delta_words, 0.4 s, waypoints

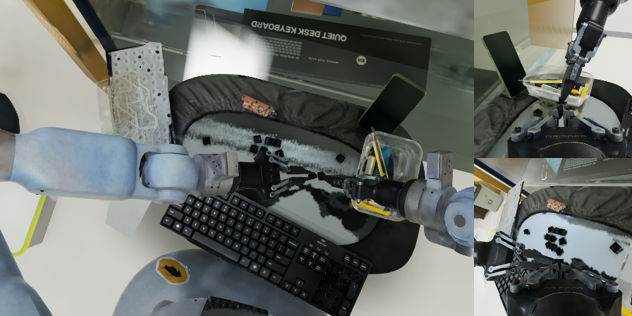R 173 996 145, -67 68 30, 74 64 20, 4. L 144 1007 150, 88 47 6, 8 -1 -100, 9. Camera 1095, 0 98 18, 100 0 0

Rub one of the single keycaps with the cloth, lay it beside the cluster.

R right 2 down 1 away 1 tipaway 0 close 4 L right 11 down 4 away 2 tipaway 0 close 9
